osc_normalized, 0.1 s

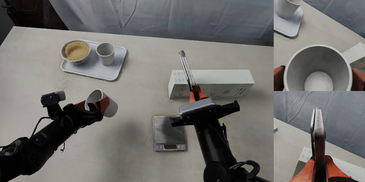R 324 -123 209, 97 17 -19, 23 -90 38, 11. L 290 161 149, 82 -38 -42, -9 -82 56, 77. Camera 61 7 642, 50 6 -86, 12 -99 0

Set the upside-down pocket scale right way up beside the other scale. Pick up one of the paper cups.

[-0.024, 0.036, 0.002, 0.110, 0.025, -0.004, 1.00, 0.020, 0.005, 0.012, -0.064, 0.010, 0.039, -0.52]
